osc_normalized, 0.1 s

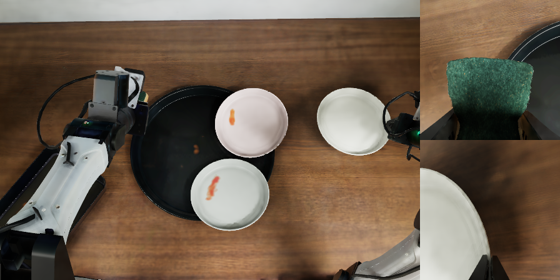R 395 -434 55, 57 16 -81, -18 -93 -31, 3. L 407 192 140, 61 -3 -79, -17 -98 -8, 46. Camera 24 27 901, 37 -1 -93, -2 -100 1

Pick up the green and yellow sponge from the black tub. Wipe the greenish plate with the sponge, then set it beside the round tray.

[0.000, 0.001, -0.003, 0.000, 0.000, 0.000, 1.00, 0.000, 0.000, 0.000, 0.000, 0.000, 0.000, 0.11]
